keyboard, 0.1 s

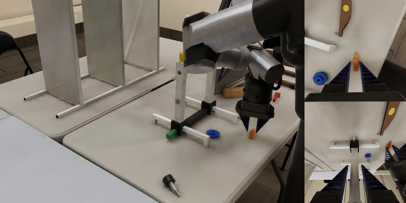R 232 495 1169, -30 89 -34, 76 1 -65, 43. L 350 619 1010, 11 95 28, 93 0 -36, 29. Camera 640, 0 45 89, 100 0 0

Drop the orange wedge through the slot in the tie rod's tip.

L> f2
